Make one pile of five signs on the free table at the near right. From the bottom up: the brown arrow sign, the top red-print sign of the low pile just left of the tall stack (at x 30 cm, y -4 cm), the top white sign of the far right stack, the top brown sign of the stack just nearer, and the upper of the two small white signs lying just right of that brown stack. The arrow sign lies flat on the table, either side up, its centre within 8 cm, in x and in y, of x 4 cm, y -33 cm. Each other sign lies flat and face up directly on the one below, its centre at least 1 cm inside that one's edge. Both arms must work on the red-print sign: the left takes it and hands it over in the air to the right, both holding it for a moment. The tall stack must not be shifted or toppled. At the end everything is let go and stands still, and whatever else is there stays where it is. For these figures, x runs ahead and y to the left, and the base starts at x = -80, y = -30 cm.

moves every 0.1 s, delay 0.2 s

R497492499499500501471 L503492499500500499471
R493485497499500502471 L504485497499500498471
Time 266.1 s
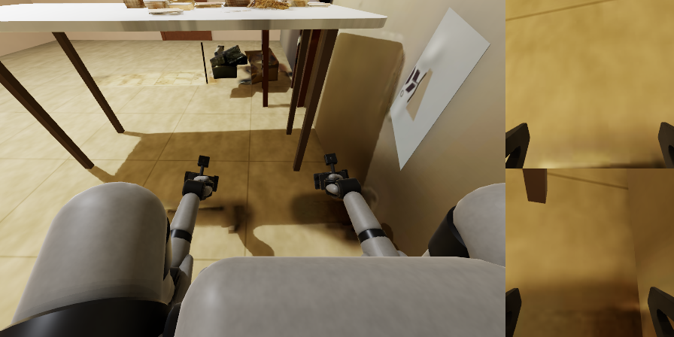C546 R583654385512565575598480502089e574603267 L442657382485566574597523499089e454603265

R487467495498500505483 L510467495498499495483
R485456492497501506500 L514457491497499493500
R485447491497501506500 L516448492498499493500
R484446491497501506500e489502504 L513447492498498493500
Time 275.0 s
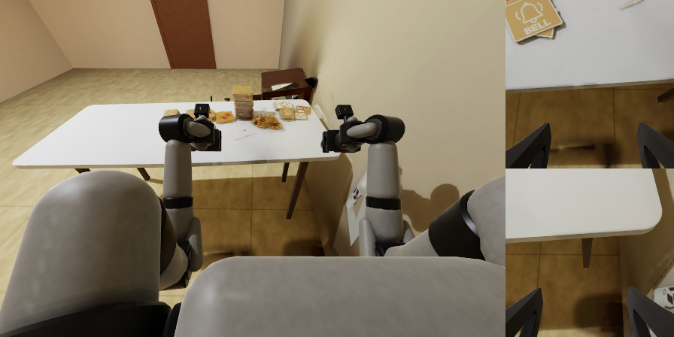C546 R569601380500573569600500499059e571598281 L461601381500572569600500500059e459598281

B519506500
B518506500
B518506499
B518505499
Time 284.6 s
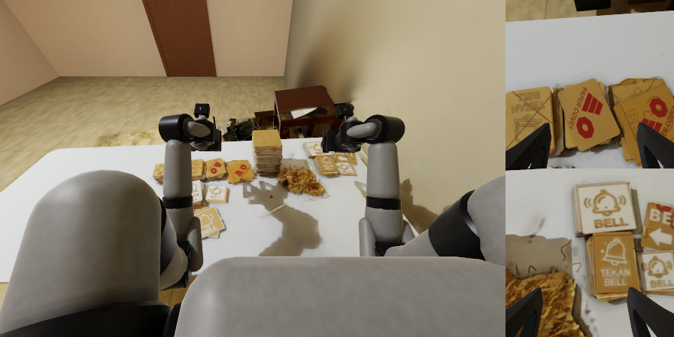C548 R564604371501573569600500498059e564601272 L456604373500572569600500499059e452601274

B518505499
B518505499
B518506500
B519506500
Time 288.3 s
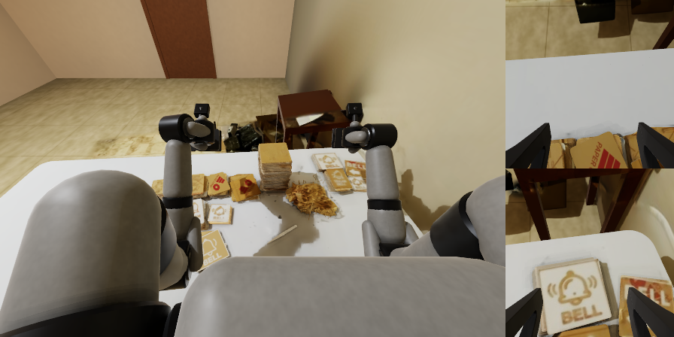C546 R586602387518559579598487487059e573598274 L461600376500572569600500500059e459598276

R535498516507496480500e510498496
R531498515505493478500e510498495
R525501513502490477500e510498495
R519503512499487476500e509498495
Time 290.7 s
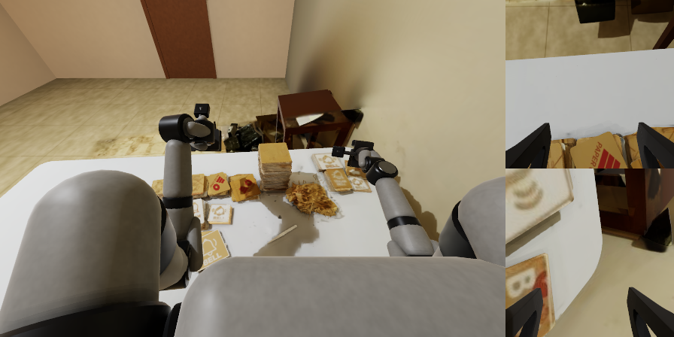C546 R608628395516561578513420559059e584596268 L461600376500572569600500500059e459598276

hold
R501501499
R500503499
R500506499
R500508499499501501500
R499505500
R498503501
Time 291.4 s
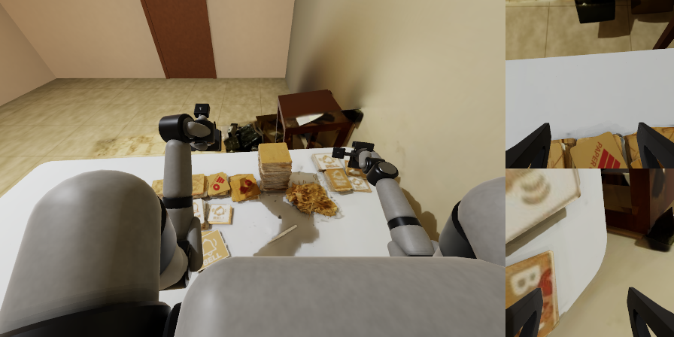C546 R609631394517562576513422561059e585596268 L461600376500572569600500500059e459598276

R498505501
R497505501
R496504502
R495504503
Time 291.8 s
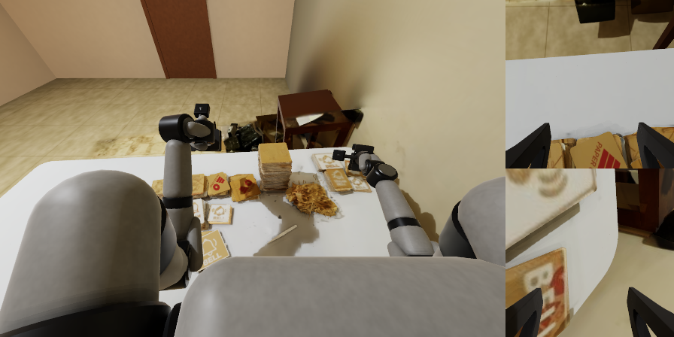C546 R610634393517563575513423562059e584596268 L461600376500572569600500500059e459598276

R495504503
R494503503
R493503504
R493504504
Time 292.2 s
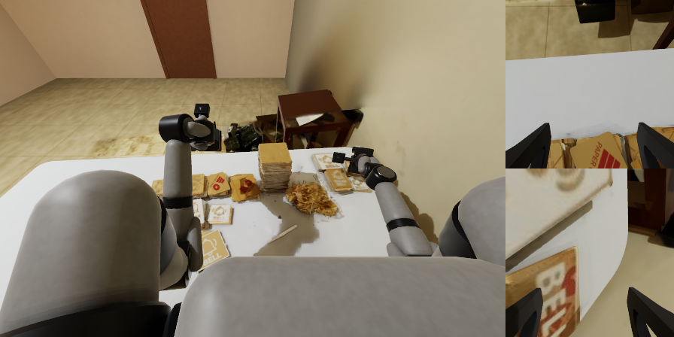C546 R611636393518563575514422562059e584596268 L461600376500572569600500500059e459598276

R500500500500500500500
R500500500
hold
R498500501
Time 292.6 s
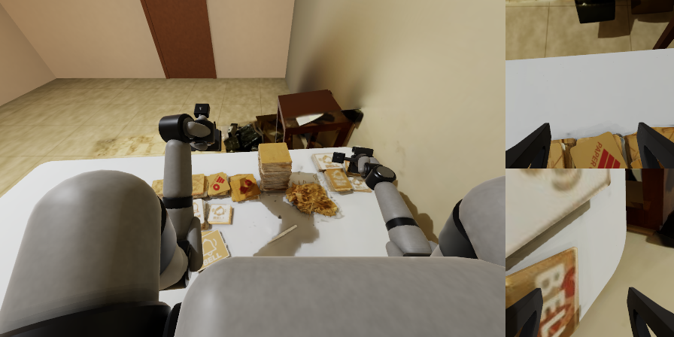C546 R611636394518562576514422561059e584596269 L461600376500572569600500500059e459598276

R498505501
R498511501
R505511499500497500500
R511510497499494501500
R516510495498492501500
R522510493498493500500
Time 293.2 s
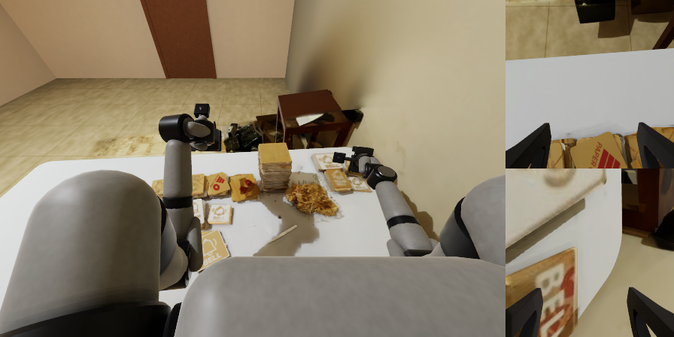C546 R612636395515561578511421560059e585594271 L461600376500572569600500500059e459598276

R524510492498494500500
R523510493498494500500
R520510493498494500500
R518510493498496500500
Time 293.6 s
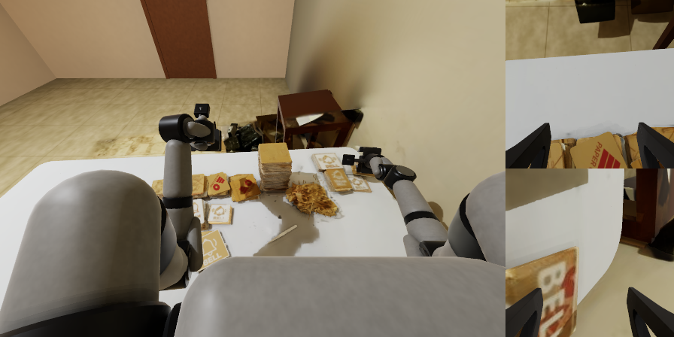C546 R619636395505561579503420560059e591588274 L461600376500572569600500500059e459598276

R515510494498497500500
R508510494
R506510494498498500500
R504510495498497501500
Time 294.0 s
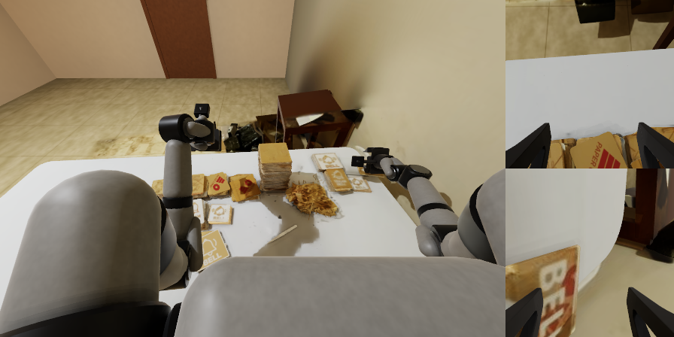C546 R626636394501561579500421561059e594581279 L461600376500572569600500500059e459598276

R506510495498497500500
R505510495498497499500
R504509495498497500500
R500509496498498501500
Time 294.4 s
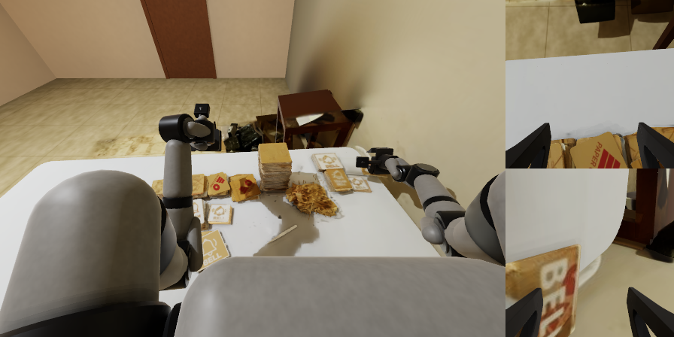C546 R629636394498560580497420560059e594576283 L461600376500572569600500500059e459598276

R495509498
R493510498
R493510498
R493510498
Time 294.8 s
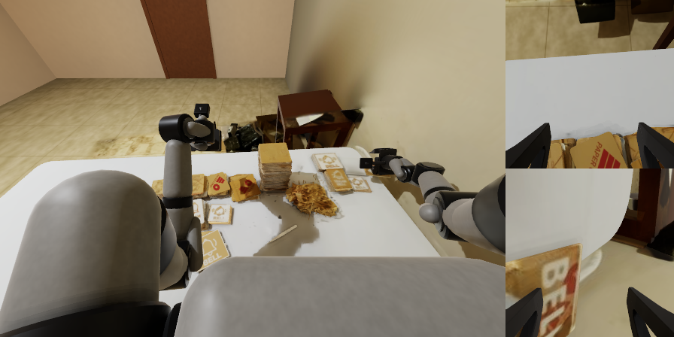C546 R631636393497561579496421561059e593571288 L461600376500572569600500500059e459598276

R493510498
R494509498
R494509498
R494509498
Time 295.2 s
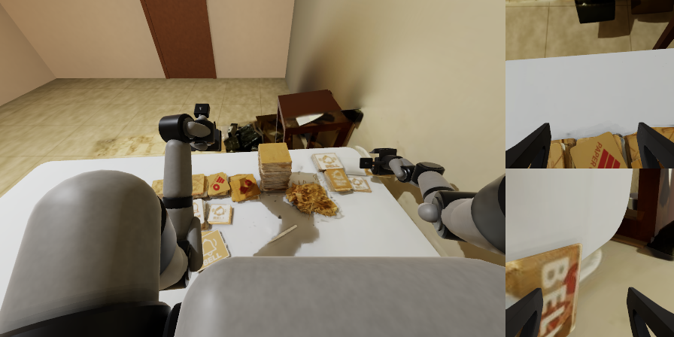C546 R631636393497561579496421561059e593571288 L461600376500572569600500500059e459597276

R493509494
R493509490
R493509488
R494509487
R494509486
R494509488
R494509488
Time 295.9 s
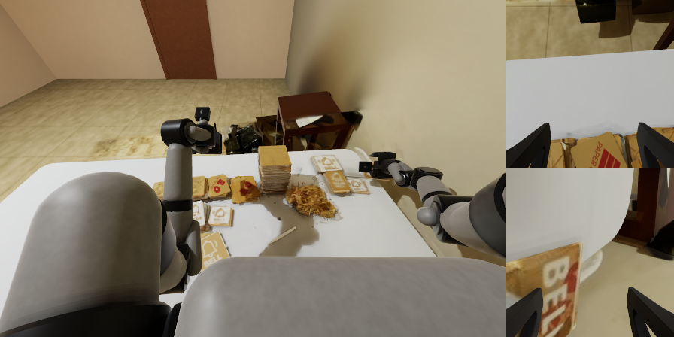C546 R631641392497560580497420560059e594575287 L462604377499572569600500500059e459600275

R495509488
R498511487 L500503500
R502510491497502500500 L500503500
R502510493497502499500
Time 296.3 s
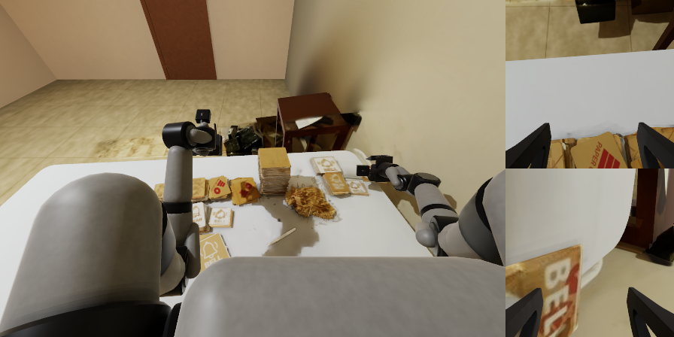C546 R629640391494560580496420559059e595580282 L463604377499572569600500500059e460598275

R502510493
R503509493e500498500
R503509493e500497501
R503509494
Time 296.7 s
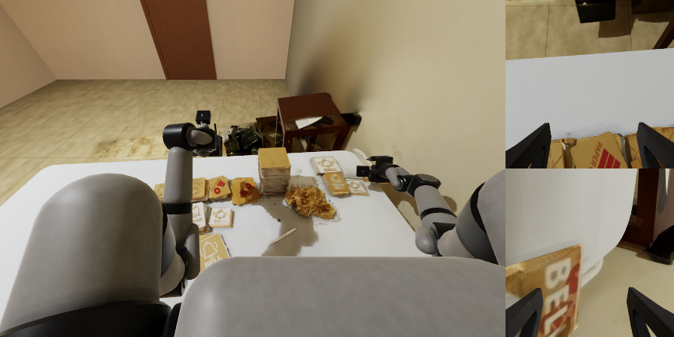C546 R629640390495560580496420560059e595581280 L463605377499572569600500500059e459598275

R502509495
R501508495
R500508495
R500509495
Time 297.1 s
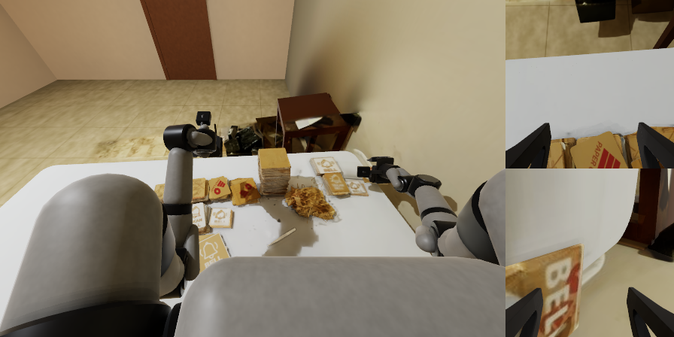C546 R630641390496560580496420560059e595581280 L463605377499572569600500500059e459598274

R500508495
R500508496
R499508496
R499508495
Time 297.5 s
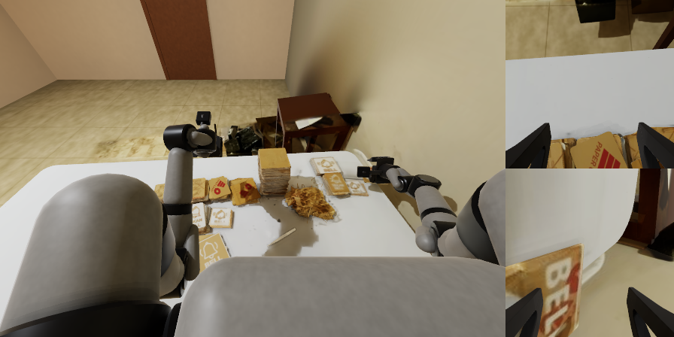C546 R630641390496560580496420560059e595581280 L463605377499572569600500500059e459598274

R498508495
R499508495
R499508495
R499508495
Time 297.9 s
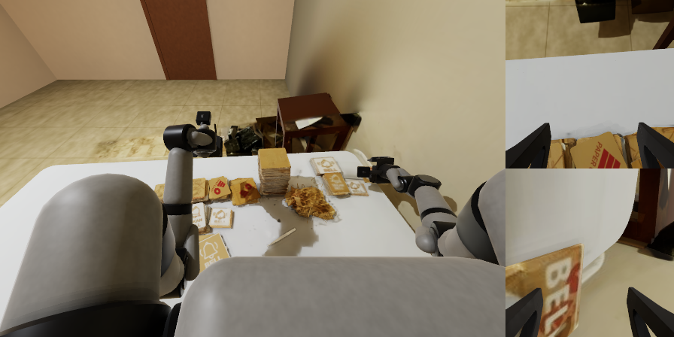C546 R630641390497560580496420560059e595582280 L463605377499572569600500500059e459598274

R499508492
R500508488
R501508481
R501509477
R502509472
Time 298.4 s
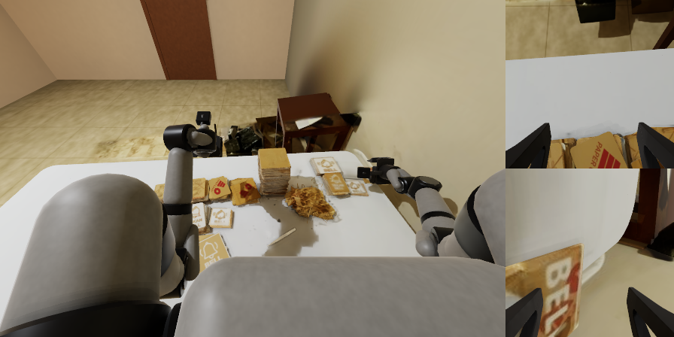C546 R630641388496560580496420560059e595584277 L463605377499572569600500500059e459598274

R502509470
R502509469
R502508469
R500508469
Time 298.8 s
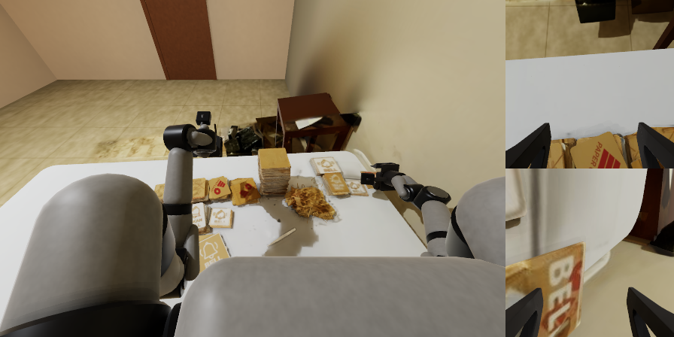C546 R630641379497560580496420560059e595592265 L463605377499572569600500500059e459598274

R500508469498501501500
R500507470
R499507471
R498507471
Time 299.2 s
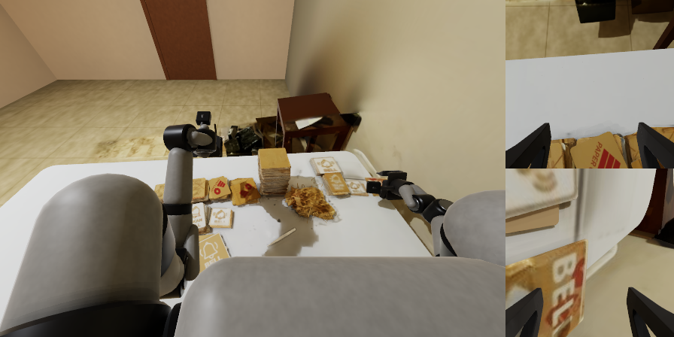C546 R632641368498560580497420560059e593596254 L463605377499572569600500500059e459598274

R498506471
R498506471
R498506472
R499506472498501501500
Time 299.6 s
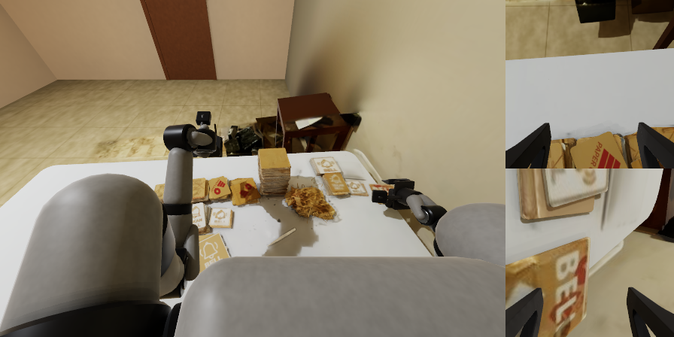C546 R632641358498560580497420560059e591599245 L463605377499572569600500500059e459598274

R499505472
R498505472
R498505473
R498505482
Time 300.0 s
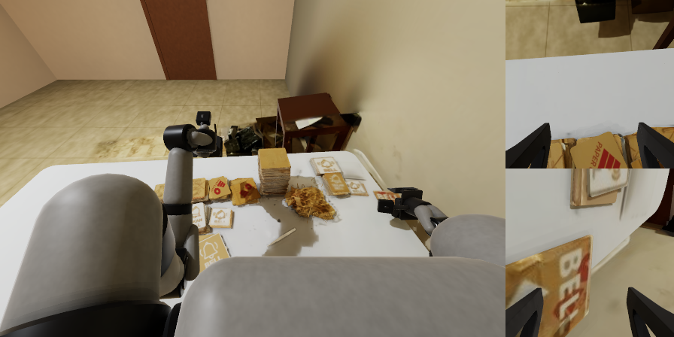C546 R632641348499561579497421561059e589600237 L463605377499572569600500500059e459598274

R497505485
R497504485
R498504484
R498504486
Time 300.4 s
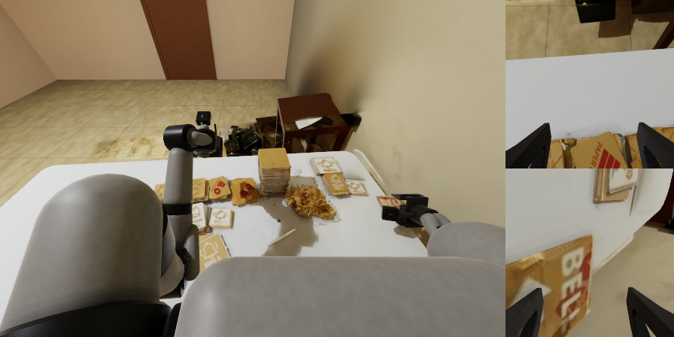C546 R632641342499561579497421561059e588601232 L463605377499572569600500500059e459598274

R498504488
R498504489
R499504490
R498504489
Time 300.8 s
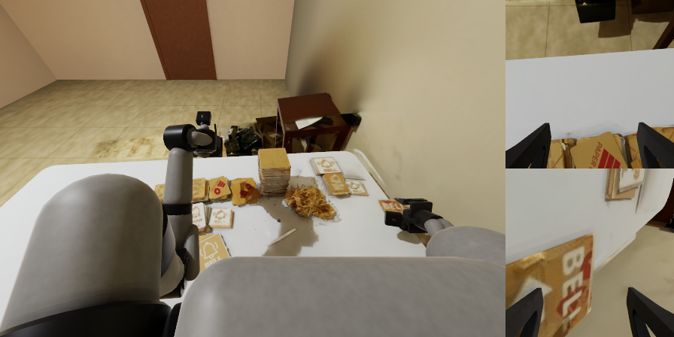C546 R633641338499561579497421561059e587601229 L463605377499572569600500500059e459598274

R498504490
R498504493
R498504496
R498504497
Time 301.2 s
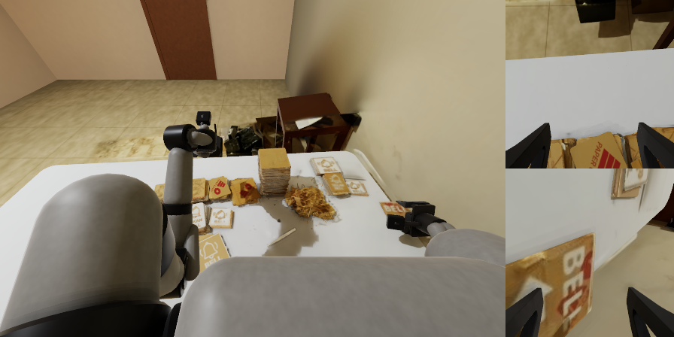C546 R633641336499561579497421561059e586601227 L463605377499572569600500500059e459598274

R498504497
R498504497
R498504497
R498504497
R498504497
R494503497499501500500
R490503496
R485503496499502501500
R484503497500502501500
R481503497500502501500
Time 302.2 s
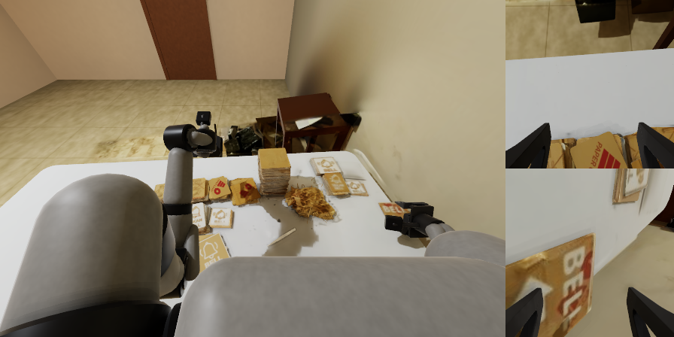C546 R630641335500561579498421561059e583602225 L463605377499572569600500500059e459598274

R480502498
R478502498500501502500
R479502499
R479502499500502501500
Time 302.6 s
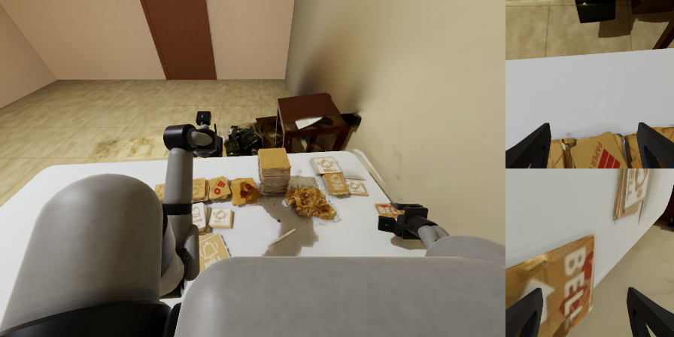C546 R624641334503561579499421561059e577603222 L463605377499572569600500500059e459598274

R480502499e478506498
R482501499500501501500e479505500
R484501499500501502500
R488494500
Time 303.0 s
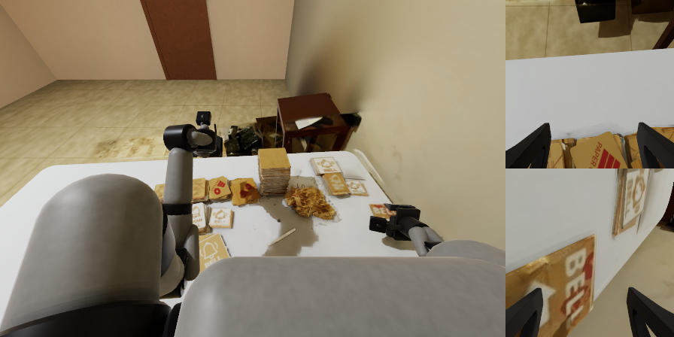C546 R619641333505561579501421561059e571605220 L463605377499572569600500500059e459598274

R493487501
R498480503
R501474504e492502506
R502477506503500499500e493503507
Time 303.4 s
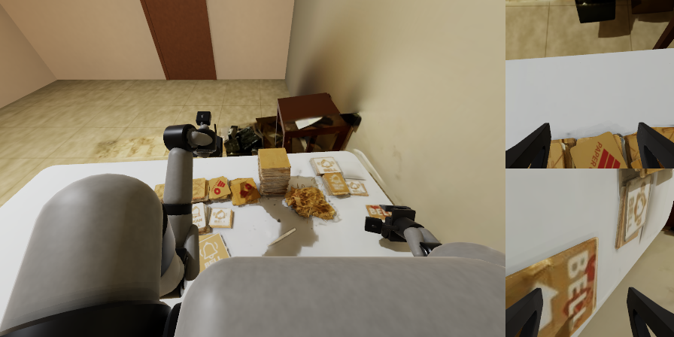C546 R615640331503563577503423563059e568605219 L463605377499572569600500500059e459598274

R500485507504499499500
R499489507503499499500
R500489506503500499500
R500489506503500500500
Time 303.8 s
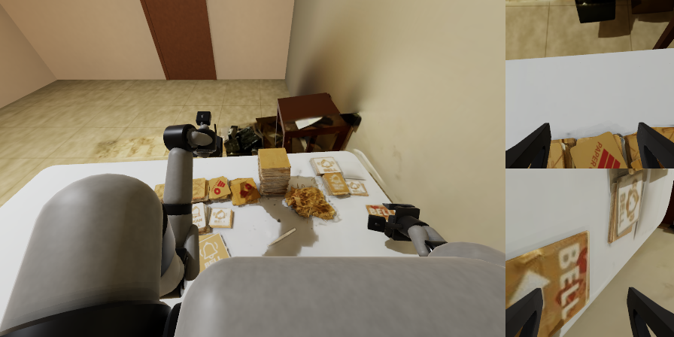C546 R616638331504563577503423563059e566606220 L463605377499572569600500500059e459598274

R500489507503499500500
R501491505
R501495503
R500498501
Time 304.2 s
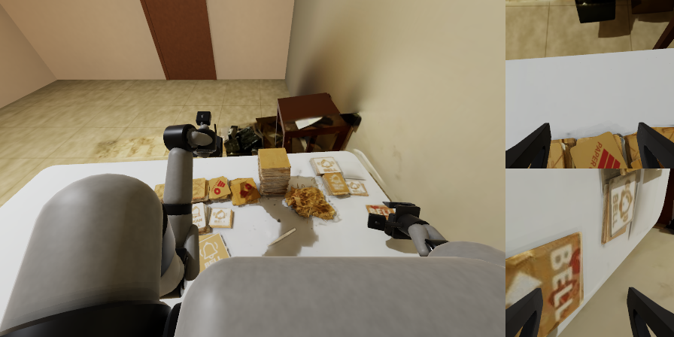C546 R616636332504562579503421562059e566606220 L463605377499572569600500500059e459598274

hold
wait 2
R505499504501498500500 L500499500500500500478
R510500508501495500500 L500499500500500500478
R522500515502490499500 L500499500500500500489
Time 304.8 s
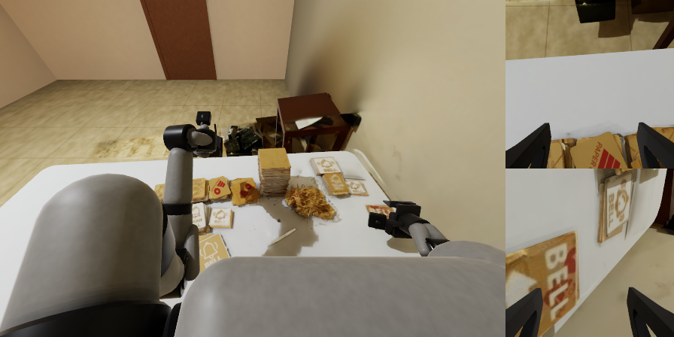C546 R615635333503561579502421561059e569605222 L463605377499572569600500500049e459598274

R528499521503487499500
R523496516502491499500 Le509502500
R513499512502494499500 Le511502501
R507509508502495500500 L504499499
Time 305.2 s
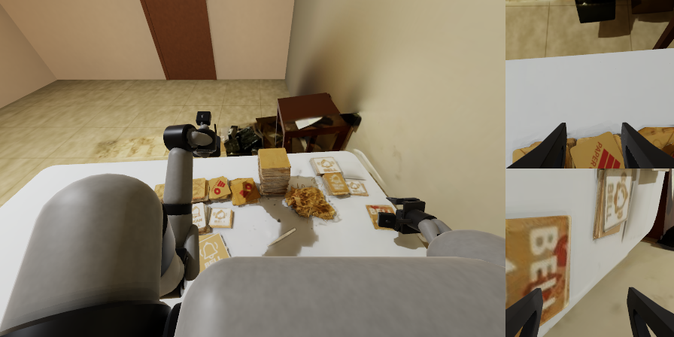C546 R625636339492560580494420560059e580603228 L461606377498572569600502501037e460598274

R506518503 L503499500
R499515502
R496510502
R497508502
